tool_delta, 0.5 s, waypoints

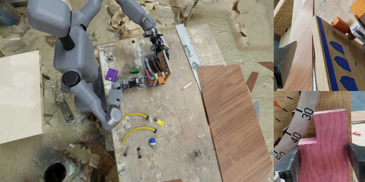R 123 996 374, 97 1 24, 24 0 -97, 56. L 214 827 460, 42 31 -86, -62 78 -2, 79. Camera 1088, 1 96 26, 100 -1 0

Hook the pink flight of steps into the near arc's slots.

R501500505500500500459 L500500500500500500501
